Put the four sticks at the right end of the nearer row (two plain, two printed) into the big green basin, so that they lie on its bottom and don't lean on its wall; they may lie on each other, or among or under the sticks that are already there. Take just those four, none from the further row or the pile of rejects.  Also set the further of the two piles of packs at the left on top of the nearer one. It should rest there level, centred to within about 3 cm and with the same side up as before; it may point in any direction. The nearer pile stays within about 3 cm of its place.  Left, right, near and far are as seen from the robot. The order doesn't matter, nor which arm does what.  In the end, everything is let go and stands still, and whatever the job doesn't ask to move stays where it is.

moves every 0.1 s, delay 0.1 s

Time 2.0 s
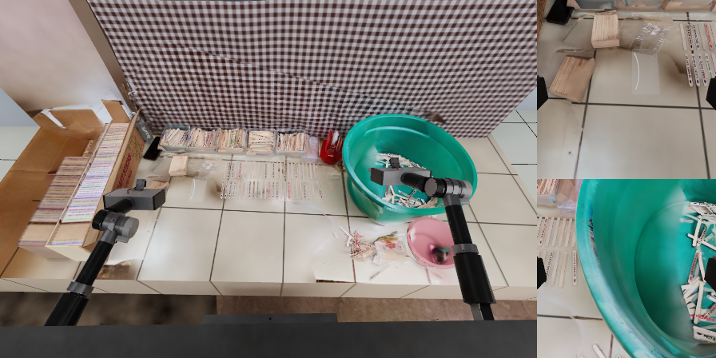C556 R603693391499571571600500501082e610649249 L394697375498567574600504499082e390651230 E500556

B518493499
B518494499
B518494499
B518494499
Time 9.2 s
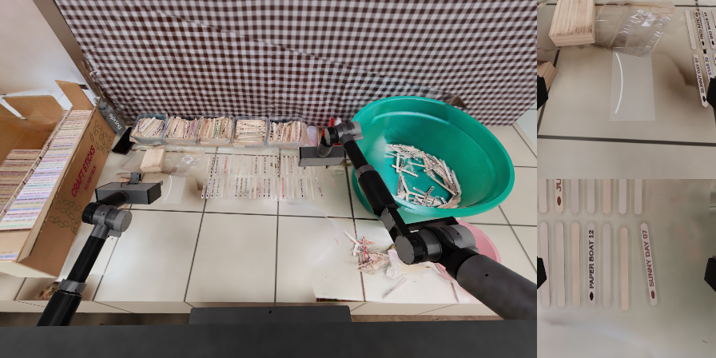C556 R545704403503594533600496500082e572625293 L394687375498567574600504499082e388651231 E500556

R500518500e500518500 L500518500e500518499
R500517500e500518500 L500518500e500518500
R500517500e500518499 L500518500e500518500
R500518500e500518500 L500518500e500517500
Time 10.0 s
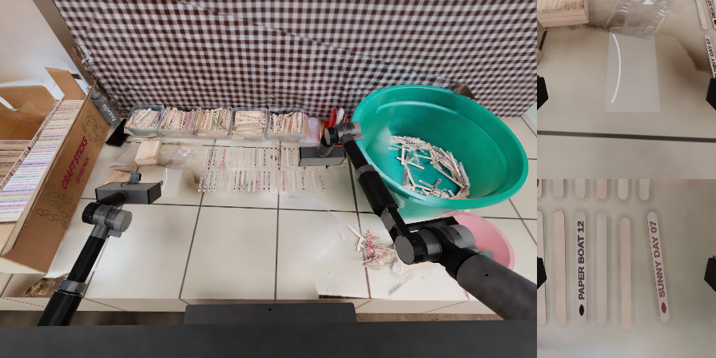C556 R545704403503594533600496500082e572625293 L394687375498567574600504499082e388651231 E500556

R500518500e501518499 L500518500e500517500
R500518500e500518499 L500518500e500518500
R500512499e500513499 L500512500e500512500
R500506499e500506499 L500506500e500506499
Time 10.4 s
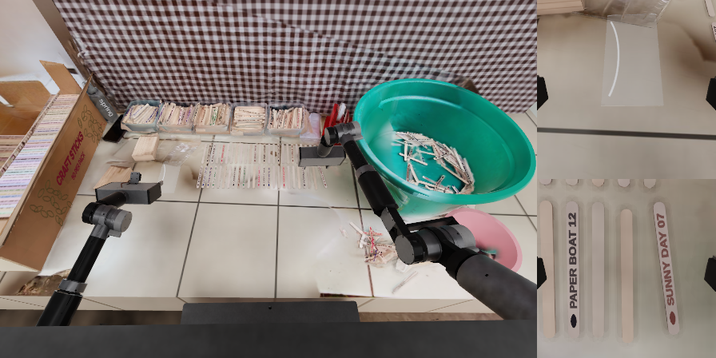C556 R545704402503594533600496501082e572625293 L394687375498567574600504499082e388650231 E500556

R500503500e500503500 L500503499e500503500
R499503500e500504500 L500502500e500504500
R500503500e500505500 L500503500e500505501
R500503501e500505500 L500503500e500504500
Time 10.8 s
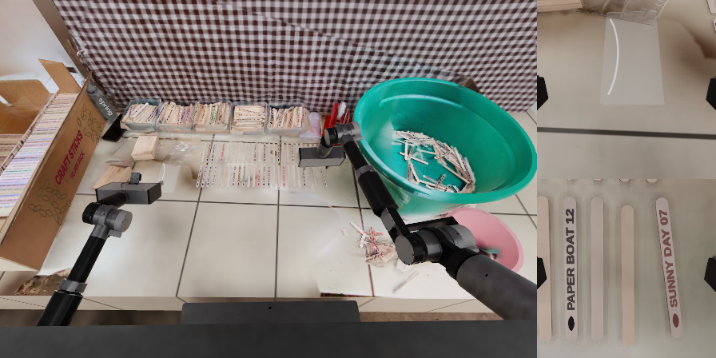C556 R545705402503594533600496501082e572625293 L394687375498567574600504499082e388651231 E500556

R500503500e500504500 L500502500e500503500
R500503500e500505499 L500503500e500504500
R500503500e500506499 L500503500e500505500
R500503500e500505499 L500503500e500504500
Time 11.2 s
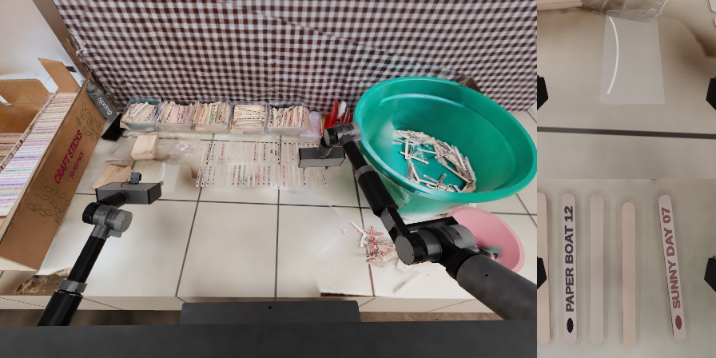C556 R545705402503594533600496501082e572625293 L394687375498567574600504499082e388651231 E500556

R500502500e500504499 L500503500e500503500
R500503500e500505499 L500503500e500504500
R500503500e500506499 L499503500e499505501
R500503500e500505499 L500503500e500504500
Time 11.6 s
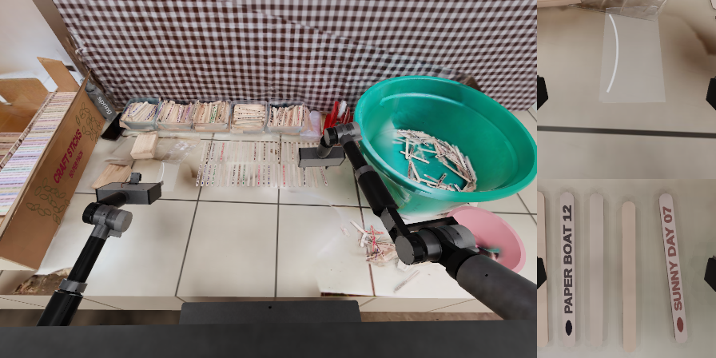C556 R545705402503594533600496501082e572625293 L394688375498567574600504499082e388651231 E500556

R500502500e500504499 L500502500e500503500
Re500504499 Le500503500
Re500504499 Le500503500
Re500504499 Le500503500
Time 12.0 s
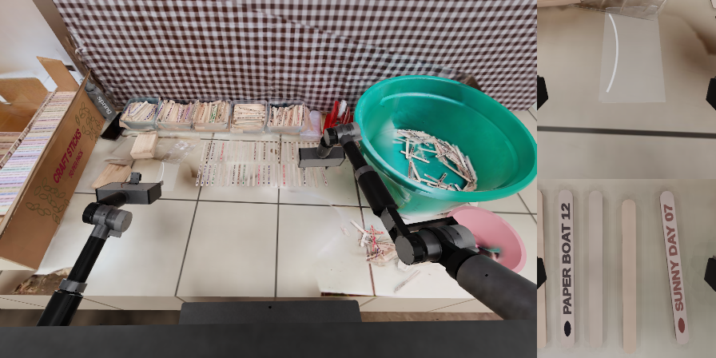C556 R545705402503594533600496501082e572625293 L394687375498567574600504499082e388651231 E500556

Re500504499 Le499503500
Re500504499 Le499503500
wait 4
R493505499500500497462
R487509499501500495462
R490509500500500497487
R497508499
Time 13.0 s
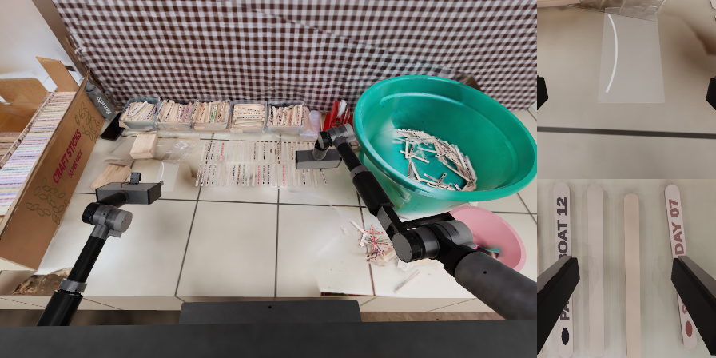C556 R543708402507594533600492500047e570623294 L394687375498567574600504499082e388651231 E500556

R499507500
R500508500
R500509500
R500511500
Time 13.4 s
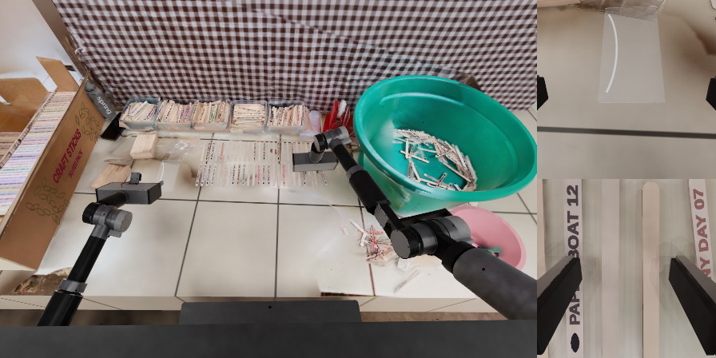C556 R542711401507594533600492500045e569622296 L394687375498567574600504499082e388651231 E500556

R500508500
R500506500e505501502
R500503500e505502501
R502501500
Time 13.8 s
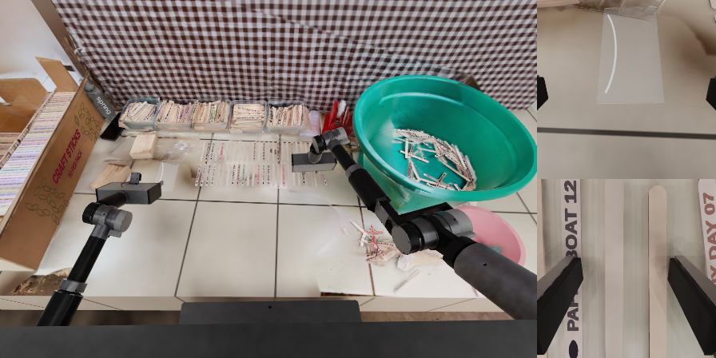C556 R541713403507594534600493500044e570621297 L394687375498567574600504499082e388651231 E500556

R506502499
R512502498
R515502498
R515503498
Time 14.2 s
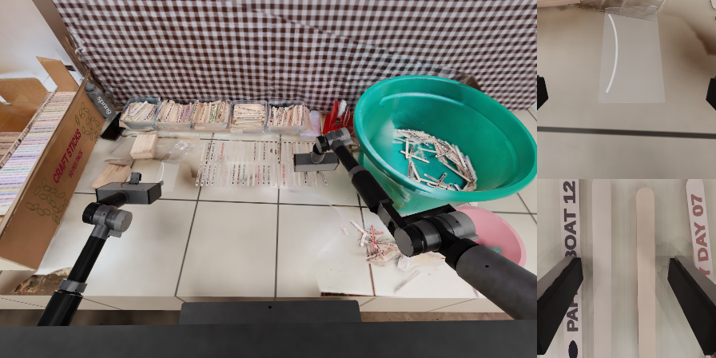C556 R543713403507594534600493500044e572622296 L394687375498567574600504499082e388651231 E500556

R515502498
R515502498
R515502498
R515502498
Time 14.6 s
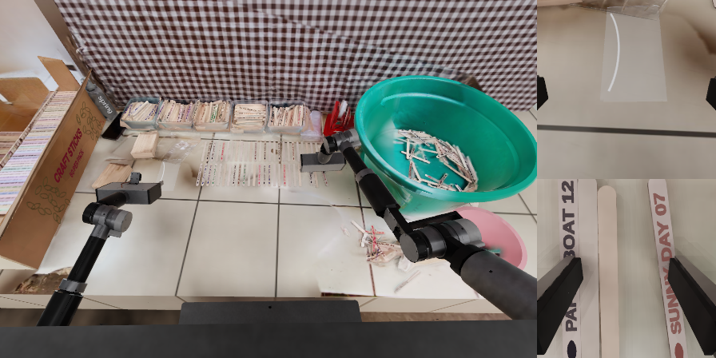C556 R549713403507594534600493500044e575625295 L394687375498567574600504499082e388651231 E500556

R515502498
R515502498
R510498498
R505494499
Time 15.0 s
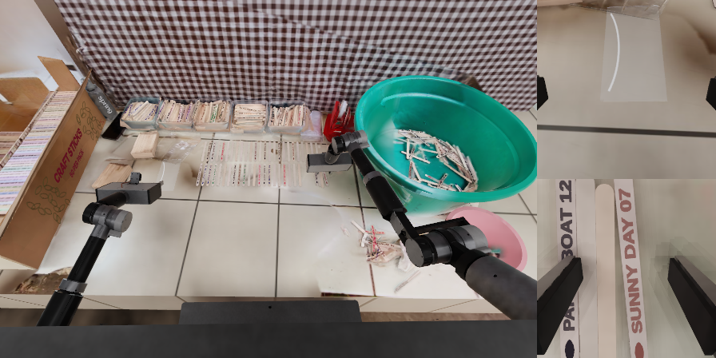C556 R555712402507594534600493500044e578627293 L394687375498567574600504499082e388651231 E500556

R495494500500499503520
R486494502501500506520
R487497502500500505500
R490500502500500504500e503498504
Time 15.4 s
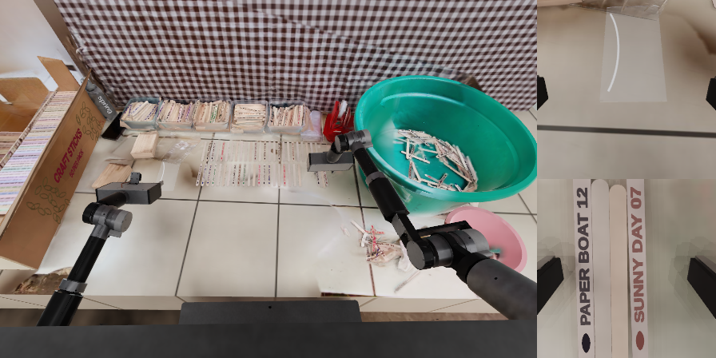C556 R554711402503594534600497500064e579628292 L394687375498567574600504499082e388651231 E500556

R495502501
hold
hold
hold
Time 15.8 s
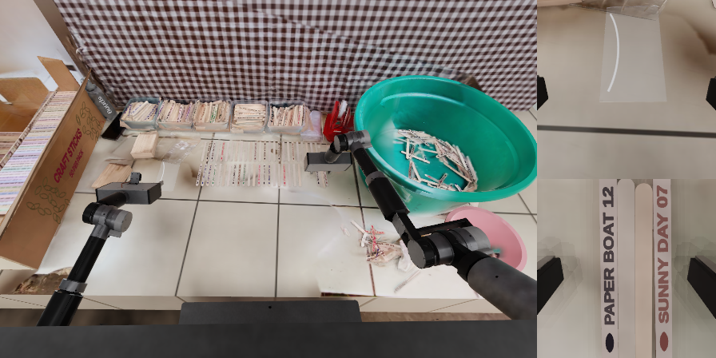C556 R551711402500594533600500501064e579628293 L394687375498567574600504499082e388651231 E500556

hold
R503503499500500500495
R505507498500500500495
R504508499500500500495
R501508499
R500506499500500500495
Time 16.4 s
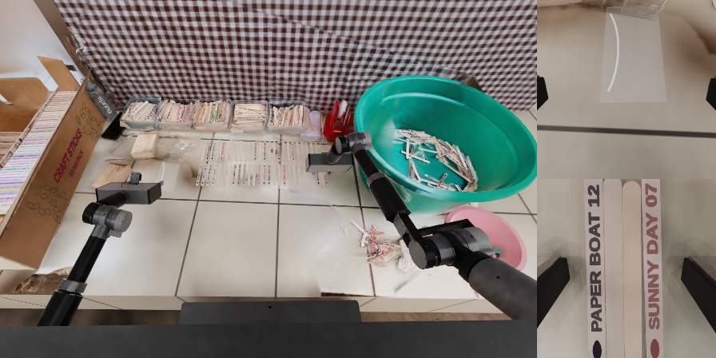C556 R552713402500594534600500500057e580628292 L394687375498567574600504499082e388651231 E500556

R500504500
R500502500500499500495
R500501499499499500495
R502501499500498499495
